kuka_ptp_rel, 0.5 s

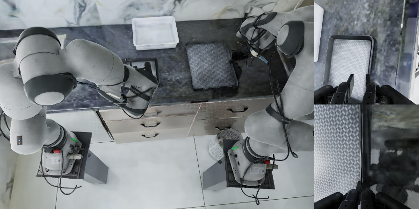R joints -12 35 6 -113 28 138 -38, 580 -454 18, -6 38 -92, 14 -91 -39, 5. L joints -77 18 10 -130 -125 205 140, 337 95 131, 47 -12 -87, -87 -23 -43, 26. Camera -280 -11 1125, 44 1 -90, 5 -100 1

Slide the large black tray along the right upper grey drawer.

R: PTP_REL {A1 0.16, A2 0.09, A3 -0.08, A4 0.04, A5 0.12, A6 0.05, A7 -0.03}
R: GRIP(0.0)
L: GRIP(26.3)
